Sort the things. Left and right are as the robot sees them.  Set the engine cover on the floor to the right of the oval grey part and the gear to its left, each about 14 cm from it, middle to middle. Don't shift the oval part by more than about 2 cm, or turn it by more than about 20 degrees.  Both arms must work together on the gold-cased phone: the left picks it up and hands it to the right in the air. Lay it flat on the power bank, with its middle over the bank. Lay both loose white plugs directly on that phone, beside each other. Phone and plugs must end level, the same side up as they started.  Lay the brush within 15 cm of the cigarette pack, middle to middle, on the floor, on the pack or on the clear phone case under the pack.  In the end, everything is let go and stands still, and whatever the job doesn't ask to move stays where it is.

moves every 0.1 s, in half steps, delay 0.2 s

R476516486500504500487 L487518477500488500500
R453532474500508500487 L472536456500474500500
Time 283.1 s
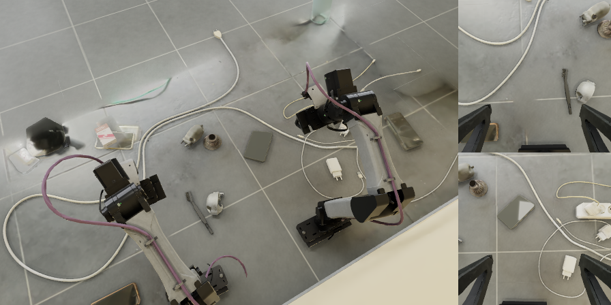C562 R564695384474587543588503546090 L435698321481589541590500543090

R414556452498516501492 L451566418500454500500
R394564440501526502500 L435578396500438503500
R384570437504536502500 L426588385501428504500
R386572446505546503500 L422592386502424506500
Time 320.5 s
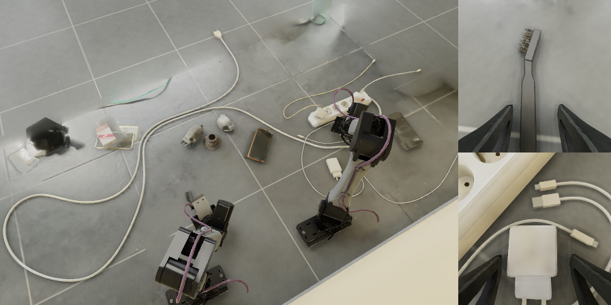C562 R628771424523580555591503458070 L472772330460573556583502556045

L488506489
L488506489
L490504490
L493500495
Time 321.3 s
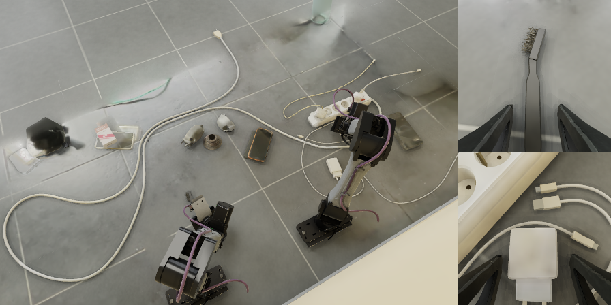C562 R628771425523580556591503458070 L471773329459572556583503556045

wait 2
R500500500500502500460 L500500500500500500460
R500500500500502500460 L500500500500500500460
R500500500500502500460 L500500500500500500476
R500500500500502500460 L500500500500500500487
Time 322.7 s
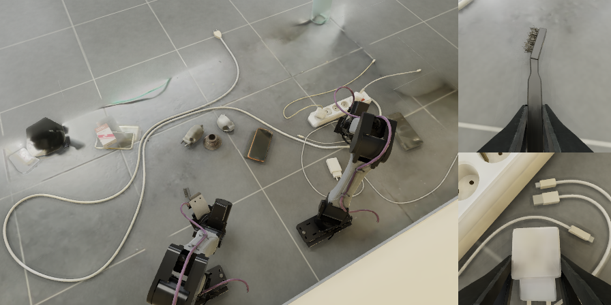C562 R627764423521582553591503458044 L466761333456569557578499562014

R381372481502440499490 L375502571486486499490
R335436469496418501490 L379502589493490498490
R309480463493404501490 L379486605503490497490
R304496456493398501490 L375478616510488500490
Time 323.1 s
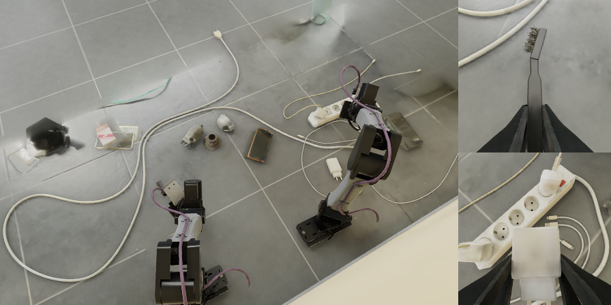C562 R616739424512577562598503478044 L443761340446574541566506575014

R308488461497396500490 L369478615510486500490
R310476464504396502490 L367482609508484501490
R310470464507396502490 L365486603506482501490
R311470461507396502490 L365490597504480499490
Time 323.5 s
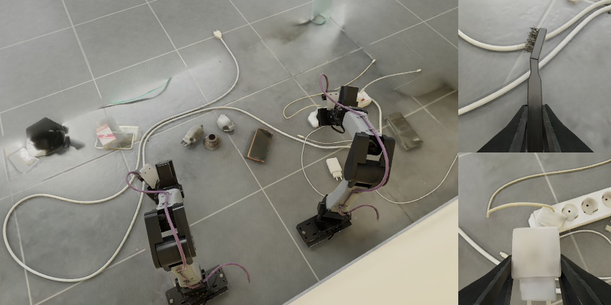C562 R591742419485581556598504521044 L423760354441573535556505583014

R311470461507396502490 L365494590500480497490
R312468466508396504490 L364498583499478496490
R325496470507402505490 L364502578497474497490
R337528465502408506490 L366506573496472495490
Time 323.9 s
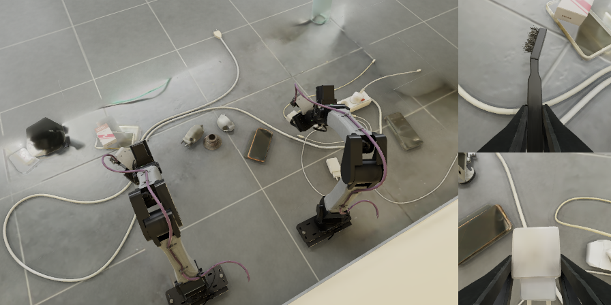C562 R559741415456581539570503571044 L396758373436571529543502590014

R384578469501430504490 L379534563493474495490
R423608475502452506490 L391562550492474494490
R460596489505472506490 L436584519491482492490
R476576496506484508490 L473594496490488490490
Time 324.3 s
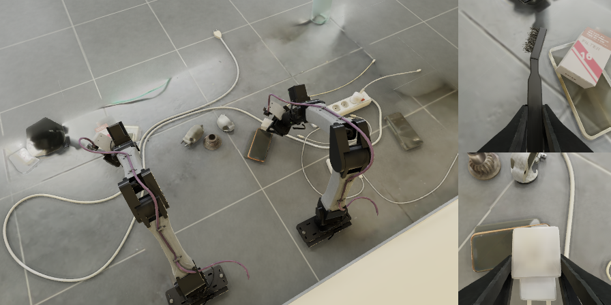C562 R541751411446581520541505591044 L375759387431569523532500595014

R481532508510488510490 L502570483490496490490
R480504511512492511490 L502532496
R482492507509492511490 L498510504
R486498501504494507490 L499508506
